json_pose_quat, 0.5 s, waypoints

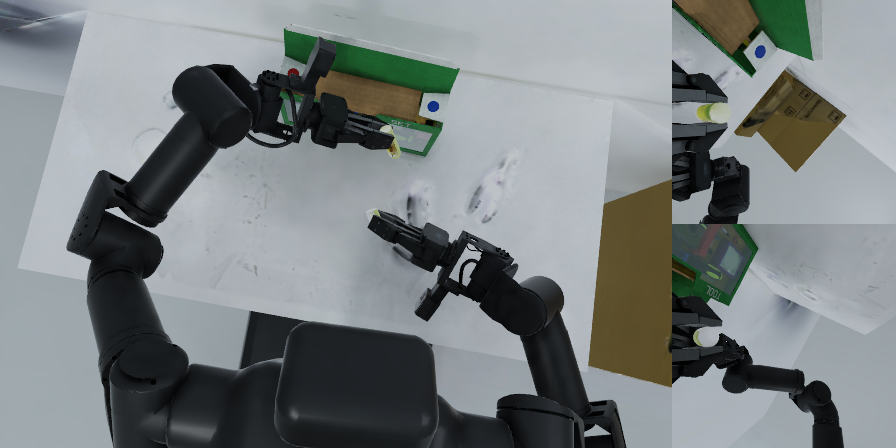R 300 -20 214, 28 96 1, -48 13 87, 21. L 442 1 262, -2 -96 -27, -76 -16 63, 21. Camera 153 29 1191, 13 3 -99, 17 -98 0
{"right": {"position": [0.300, -0.020, 0.214], "rotation": [0.281, -0.083, 0.699, 0.652], "gripper": 0.021}, "left": {"position": [0.442, 0.001, 0.262], "rotation": [0.551, 0.721, -0.341, 0.244], "gripper": 0.021}}

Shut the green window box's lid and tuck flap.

{"right": {"position": [0.300, -0.021, 0.214], "rotation": [0.280, -0.083, 0.700, 0.651], "gripper": 0.000}, "left": {"position": [0.378, 0.044, 0.246], "rotation": [0.711, 0.646, -0.254, 0.112], "gripper": 0.000}}
